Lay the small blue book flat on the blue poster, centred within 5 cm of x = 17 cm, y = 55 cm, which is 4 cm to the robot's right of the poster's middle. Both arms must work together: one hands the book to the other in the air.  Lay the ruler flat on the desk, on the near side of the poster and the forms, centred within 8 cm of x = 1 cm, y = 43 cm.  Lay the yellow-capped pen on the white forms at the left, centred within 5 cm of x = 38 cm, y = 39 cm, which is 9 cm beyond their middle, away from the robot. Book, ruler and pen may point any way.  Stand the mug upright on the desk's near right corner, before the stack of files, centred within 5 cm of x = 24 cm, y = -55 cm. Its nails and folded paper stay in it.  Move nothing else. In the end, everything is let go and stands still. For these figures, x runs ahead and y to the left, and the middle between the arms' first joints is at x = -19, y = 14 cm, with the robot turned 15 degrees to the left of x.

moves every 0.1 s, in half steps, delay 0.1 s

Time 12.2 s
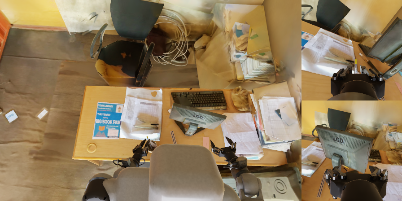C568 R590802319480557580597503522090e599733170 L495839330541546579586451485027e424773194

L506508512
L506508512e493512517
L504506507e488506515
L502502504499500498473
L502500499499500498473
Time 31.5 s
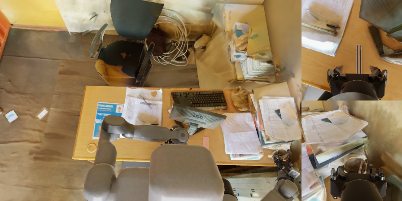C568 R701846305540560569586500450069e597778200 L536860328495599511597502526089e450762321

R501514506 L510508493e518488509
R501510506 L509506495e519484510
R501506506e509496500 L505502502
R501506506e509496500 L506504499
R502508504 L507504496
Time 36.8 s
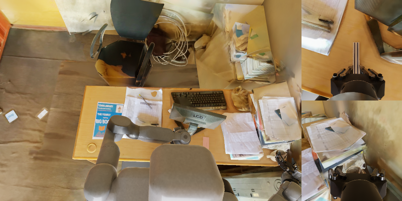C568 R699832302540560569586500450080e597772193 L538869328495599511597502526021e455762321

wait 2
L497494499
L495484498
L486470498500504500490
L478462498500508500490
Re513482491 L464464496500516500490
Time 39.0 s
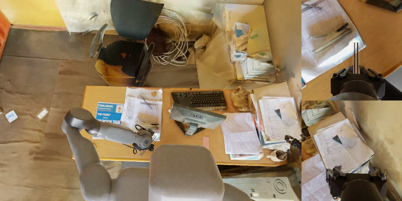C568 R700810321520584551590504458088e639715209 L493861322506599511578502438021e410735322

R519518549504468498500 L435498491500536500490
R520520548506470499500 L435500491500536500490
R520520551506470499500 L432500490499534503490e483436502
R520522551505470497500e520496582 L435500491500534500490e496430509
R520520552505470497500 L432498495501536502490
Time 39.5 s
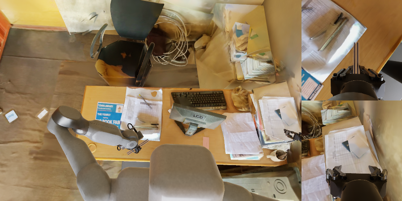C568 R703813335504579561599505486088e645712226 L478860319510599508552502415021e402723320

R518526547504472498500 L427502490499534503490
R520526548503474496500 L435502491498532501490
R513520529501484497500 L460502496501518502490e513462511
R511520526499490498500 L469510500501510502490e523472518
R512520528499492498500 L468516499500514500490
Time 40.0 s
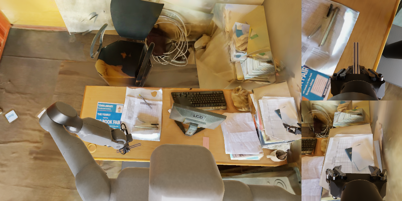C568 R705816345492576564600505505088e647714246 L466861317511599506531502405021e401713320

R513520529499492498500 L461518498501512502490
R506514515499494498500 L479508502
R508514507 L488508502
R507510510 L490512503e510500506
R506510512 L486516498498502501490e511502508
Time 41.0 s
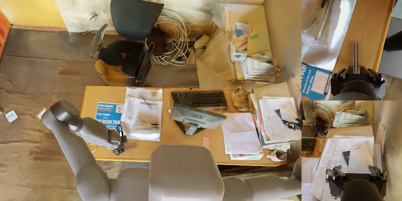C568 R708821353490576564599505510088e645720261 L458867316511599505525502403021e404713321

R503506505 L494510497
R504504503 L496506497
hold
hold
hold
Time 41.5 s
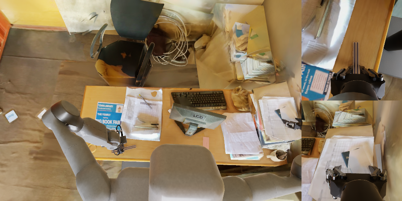C568 R708821353490576564599505510088e645721262 L457868316511599505525502403021e404713321

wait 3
L500500500500500500516
L500500500500500500516
L500500500500500500513
hold
hold
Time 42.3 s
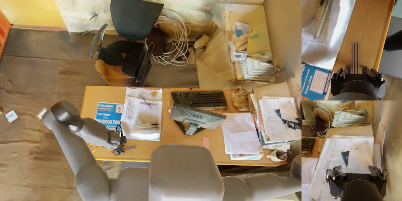C568 R708821353491576564599504510088e645721263 L457869316511599505525502403035e404713321

hold
hold
L505486502500500500540
L513472502500500500540
L525446505502500499540
L535428507502500499524
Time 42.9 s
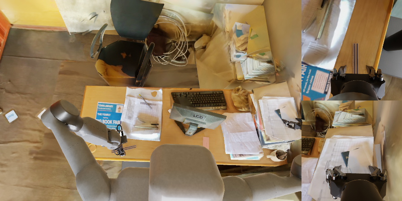C568 R708821353491576564599504510088e645721263 L459863316510599505525502403078e403710321

L535436507501500497512
L528454506
L512478501
L505490502e510488506
Le510492506
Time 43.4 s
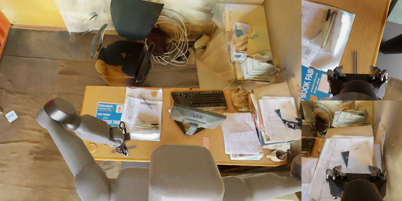C568 R708821353491576564599504510088e645721263 L464854317511599505525502403089e403703320

hold
hold
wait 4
R502514504
R503526510501502502500
R499526507
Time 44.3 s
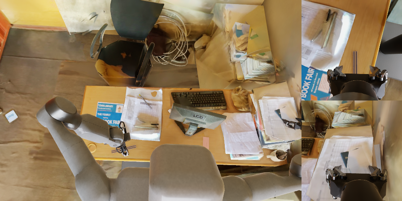C568 R709823354491576565599505509088e644723264 L464853317511599505525502403089e404702321

R498522505500502500500
R501518506503504501500
R500518504
R500516504501502502500
R500512504
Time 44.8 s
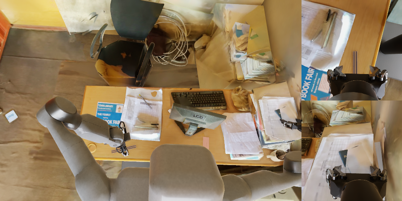C568 R709827356491575566600506507088e642728268 L464853317511599505525502403089e404702321

R499514503501504502500
R497514504502506504500
R497514504502506504500
R499510503
R500502500501502502460
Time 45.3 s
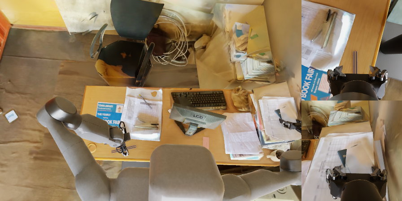C568 R709830356492574567600507503089e642731269 L464853317511599505525502403089e404702321

R500502500500500500460
R499504498498500501460
R499506498498500501460
R499506498498500501460
R497504499500500500460
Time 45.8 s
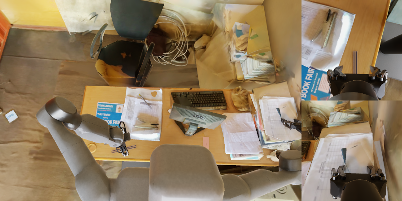C568 R709830357492573567600508503067e641732269 L464853317511599505525502403089e404702321

R497504499e504492495
R499504498
R498504496
R496504497
R497504499
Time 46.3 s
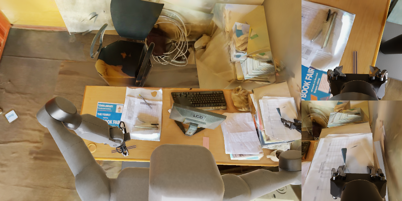C568 R709830357492573568600508503067e641732269 L464853317511599505525502403089e404702321

R497504499
R496506497
R496506497
R497504499
R497504499
R496504497
R496504497
R496504497
R497504499
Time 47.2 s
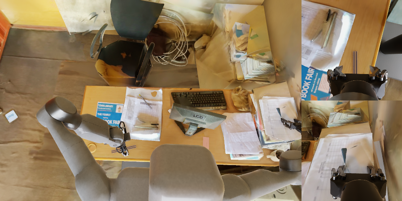C568 R709830357492573568600508503067e642731269 L464853317511599505525502403089e404702321

R497504499
R495498496
R492490493
R483472489
R480454488 Le520490512
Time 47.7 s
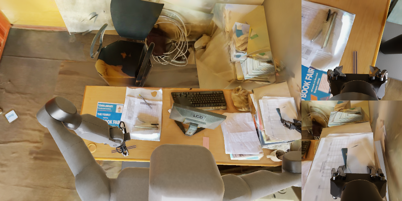C568 R707829355492575566600507504067e643726264 L464853317511599505525502403089e404702321

R473440487503498501490 Le523488515
R467438484503496501490
R454448481505492502490
R448458482507490501490
R442476479504488500490
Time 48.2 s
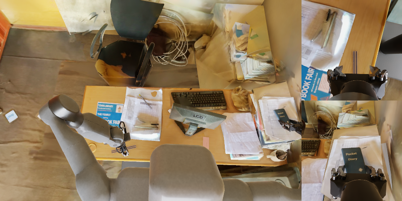C568 R697819349488575565599507510067e647715247 L464853317511599505525502403089e407700323

R439484478504486500490
R436490477503484501490 Le514494509
R438494476503484501490 Le515494508
R436494477504484500490
R435494475503484501490
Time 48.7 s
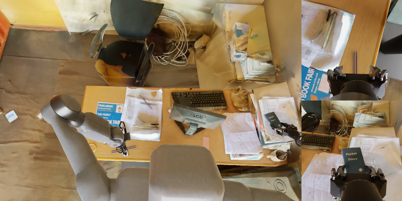C568 R680818343479574564597506525067e646712234 L464853317511599505525502403089e408700324

R435496475502484499490
R435496475502484499490
R435496475503484501490
R437496474503484501490
R436498472502484499490
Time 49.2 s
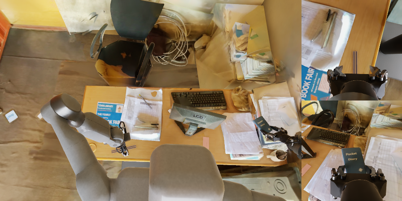C568 R664818336470573561592505539067e645710226 L464853317511599505525502403089e408699324

R434496473502484499490
R435496475502484499490
R436496477502484499490
R435496475502484499490 Le510496506
R435496475502484499490e491500469 Le510496506
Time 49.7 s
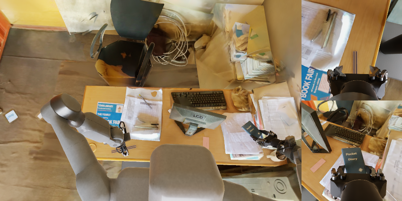C568 R647819329461573556585504553067e643708219 L464854317511599505525502403089e409699324

R437498474502484499490e490502472
R436496477503484501490
R433496476503484501490
R433498474502482499490
R433500472502482499490
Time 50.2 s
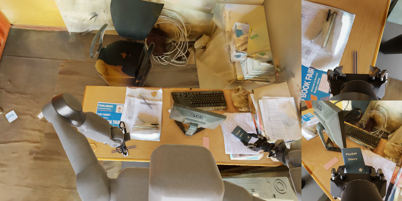C568 R630819321454573550576503565067e641707214 L464853317511599505525502403089e410699324

R434500473502484499490
R434500473502484499490 L504498500
R433498474502484499490 L509496500
R434500480500484500490 L521488501500500496500
R433500483500484500490 L530484500501502493500
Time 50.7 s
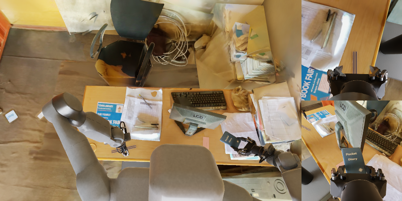C568 R614819315447573544565502576067e640705212 L466853317512599505525502403089e410698324

R430500491502484499490 L538478500503500492500
R428502497503484501490 L546474498502500490500
R427504502502484499490 L551472498502500487500
R426504505502484499490 L552470500503500489500e486500491
R422500507501484502490 L551470498502500490500
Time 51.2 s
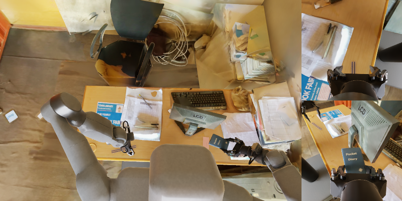C568 R597820314443573537554500584067e641706214 L477846317520598507525502403089e409697324

R425502507500484500490 L554470499502500487500
R425502507502484499490 L551470498502500487500
R422502507502484499490 L551470498501500488500
R424504506500484500490 L552470500503500489500
R422502507501484502490 L552470500503502489500
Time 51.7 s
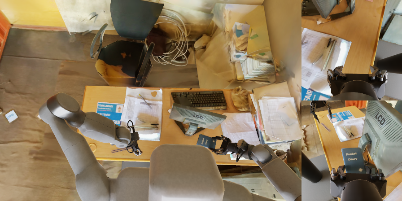C568 R579822315439573530543499590067e644708222 L489839318529595510526502403089e408697323

R424502506503484501490 L553470497501502488500e491510496
R424502506502484499490 L552470500501500488500e488512495
R424502506500484500490 L552470496502500487500
R422502507501484502490 L552472496503500489500
R422502507502484499490 L551472494502500490500
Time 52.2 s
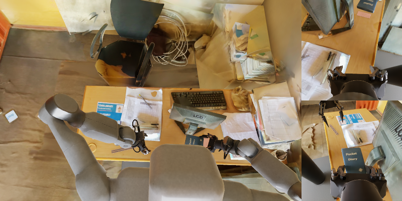C568 R562823316436573522531499595067e646711234 L502831318538592512526502403089e407698323

R422502507502482499490 L554470495501502488500
R421498507503482501490 L552470496501502488500
R427500506503484501490 L548474497502500490500e498516501
R452498503503488501490 L532484497501500493500e495516498
R461500502502490499490 L527486495501500493500
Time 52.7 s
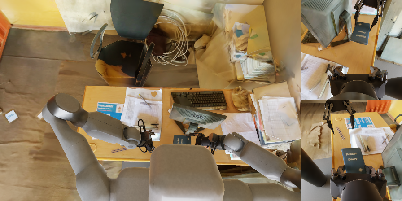C568 R546824317434573515519498598067e647715249 L514824317546588513526501403089e409699324

R460502505502492499490 L528484497501500493500
R455498505501492502490 L528484497501500493500
R470498502500494500490 L519490497
R477498503502494499490 L516492496
R478496505 L516492496501502497500
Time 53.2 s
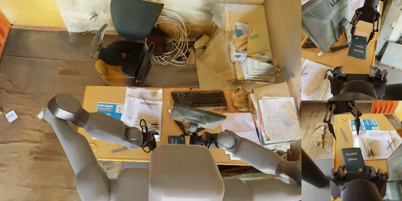C568 R539825317434574511514498599067e646717256 L519821317549586514526501403089e409701324

R479496504502496499490 L514492497
R482496505 L512494496499500498500
R482494505501496502490 L512494498498500496500e495510498
R487494505 L508496498e495510498
R489496506 L506496499
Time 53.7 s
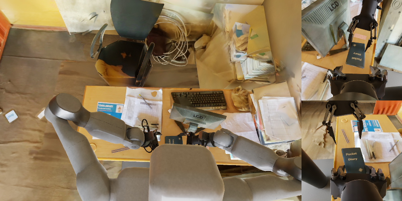C568 R535825317433574509511498599067e645718260 L522819317551585514526500403089e410701324

R488496508502498499490 L509496500501500497500
R489498506 L509496500
R492496506 L505498497
R498496505
R498496505
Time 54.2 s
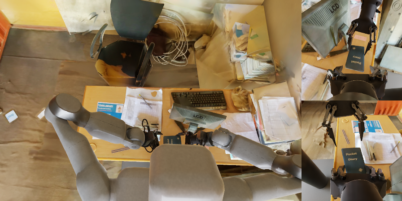C568 R533825317433574508510498599067e645719262 L523818317552584514526500403089e410702324

R498496505
R498496505
R500496504
R500496504
R500496504
R500496504
R499496503
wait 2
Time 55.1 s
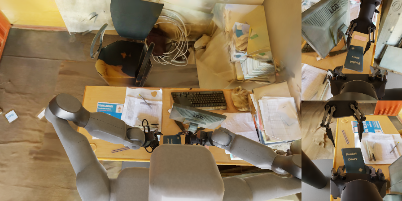C568 R533825318433574509510497599067e645719262 L523818317552584514526500403089e410702325

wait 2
L505512504500506500500
L510522511500514500500
L508528516500512500500
L508528516500508500500
L507524510500506500500
L506520511501506502500
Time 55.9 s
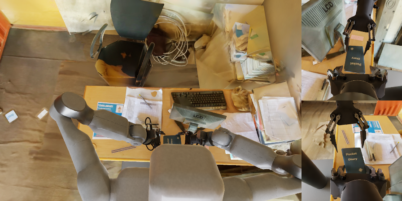C568 R533825318433574509510497599067e645719262 L526824319554584509516500401089e414704327

L503512505
L502510504e501512502
L505512502e501518502
L507512505
L507512505
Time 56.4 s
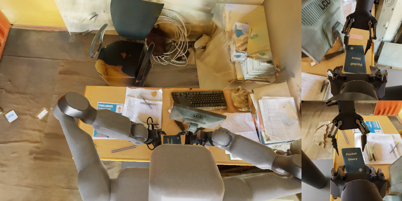C568 R533825318433574509510497599067e645719262 L528827319554584508514500401089e416706328

L506510503
L504504503499500498460
L500500504499498498460
L498500505500498500460
L500500500500500500460
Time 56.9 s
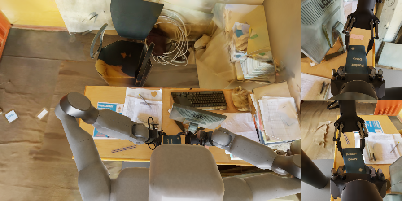C568 R533825318434574509510498599067e645719262 L528828319554584508514500401070e417707329

L500500500500500500460
L500500500500500500460
hold
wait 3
R501500502501500502523
R501500502501500502523
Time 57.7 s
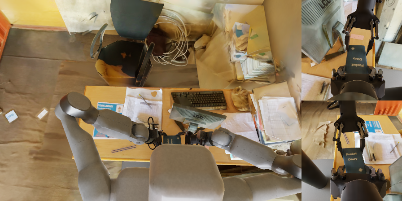C568 R533825318433574509510497599068e645719262 L528828320554584508514500401070e417707329

R500502500500500500520
R504506495499500498507
R504506495
R503506494
R503506494
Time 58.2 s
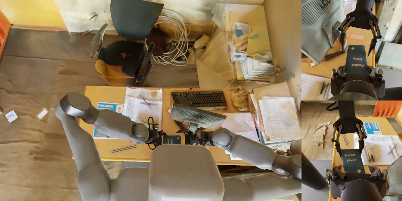C568 R533824319433573510510496599088e645718260 L529828319554584508514500401070e417707329

R512490492
R520472490
R532442497
R544424498
R539432502
R531450504
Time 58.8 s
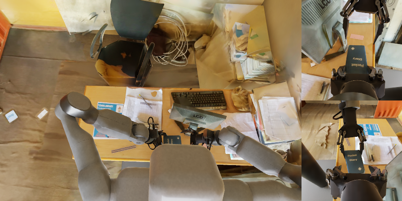C568 R540811316433574509509497600088e647715250 L529828319554584508514500401070e417707329

R514474502
R505490502
hold
hold
hold
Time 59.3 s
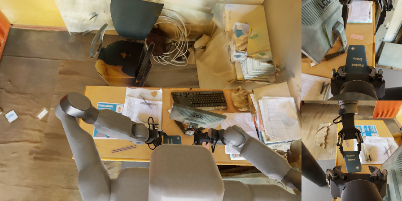C568 R542808317433574509510496599088e647714244 L529828319554584508514500401070e416707328

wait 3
L493502504
L485506506500496500490
L470510516501492502490
L458512519500492500490
L448516525502490499490
L439520530503488501490
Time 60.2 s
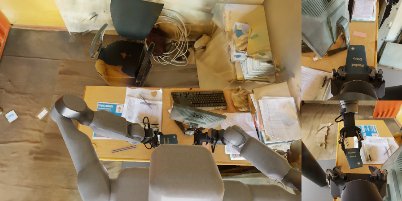C568 R542808317433574509510497599088e647714244 L520830323554584511520500402070e410708325

L435520531501488502490e444512466
L435520531501488502490e444512461
L439520530500486500490
L438520528500488500490
L434522530501488502490
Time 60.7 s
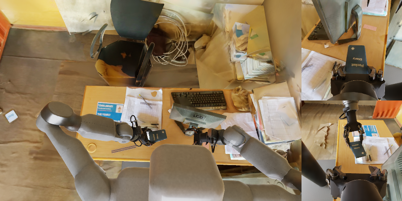C568 R542808317433574509510497599088e647714244 L504835330552584516531500405070e397710316

L435520531501488502490
L437520530500488500490e456512460
L436520533503488501490e457514457
L435522531501486502490
L437520530500488500490
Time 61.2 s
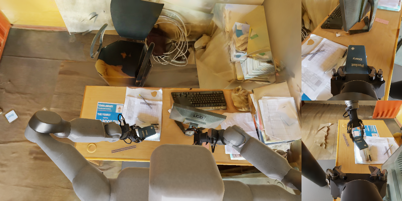C568 R542808317433574509510497599088e647714244 L488840337550584522541500409070e388711307

L434522530501488502490
L432522531501486502490
L434520530500488500490e473512465
L432522531501488502490e473514462
L434520534501486502490
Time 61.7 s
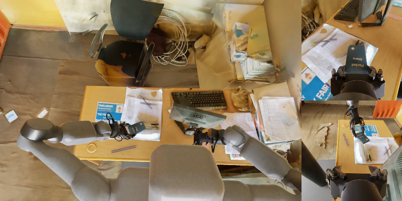C568 R542808317433574509510497599088e647714244 L471846344547584528551500414070e382712300

L438518532503488501490
L433520532503488501490
L433524528501488502490
L432524529499486503490
L432522529498488501490e487516475
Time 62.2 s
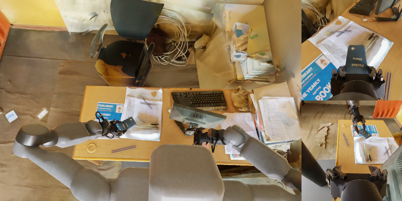C568 R542808317433574509510497599088e647714244 L455850352543584533560500420070e378715294

L432520529500488500490e487518475
L430520534503486501490
L437522530501488502490
L436526529501488502490
L448532525501492502490
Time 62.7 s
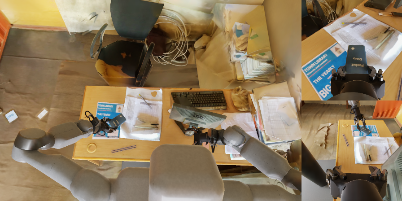C568 R542808317433574509510497599088e647714244 L439856359540584538569500427070e377718291

L460536519
L471530517501498502490e505522506
L475526513e504522503
L482522509
L488518506
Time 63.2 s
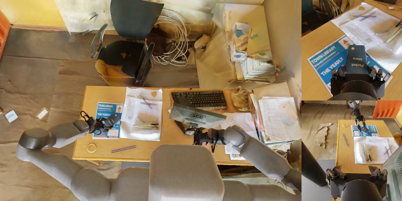C568 R542808317433574509510497599088e647714244 L432863362538584538570501429070e378722293

L491514509
L492514506
L494510505
L494510505
L495510507
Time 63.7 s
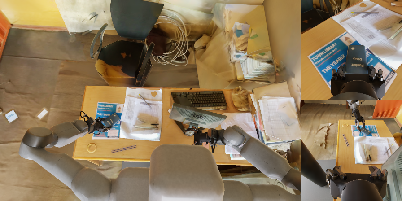C568 R542808317433574509510497599088e647714244 L430866362538584538570501429070e379724294

L494510505
L496506505
L497504504
L497504504
L496504502
L496504502
L496504502
L496504502
L496504502
L496504502
L496504502
L496504502
L496504502
L496504502
L496504502500498500520
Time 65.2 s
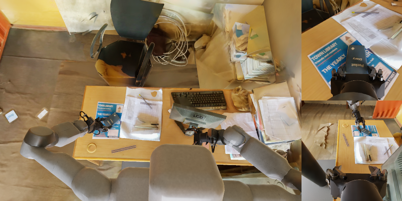C568 R542808317433574509510497599088e647714244 L430867363539584538570500428070e380725295

L496504502500498500520
L496504500499500503517
L496502500499500503506
hold
hold
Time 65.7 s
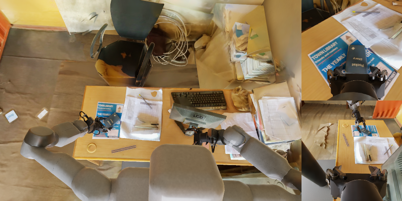C568 R542808317433574509510497599088e647714244 L430868363539584538570500429089e379725294

hold
L493488495
L487476489
L476454479
L469438471
L468430469
